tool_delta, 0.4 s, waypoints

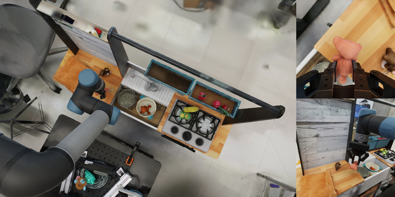R -254 1091 207, -1 100 1, -30 -1 95, 22. Camera 1312, 0 99 14, 100 0 0

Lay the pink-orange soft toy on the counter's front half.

R543530552502499511478
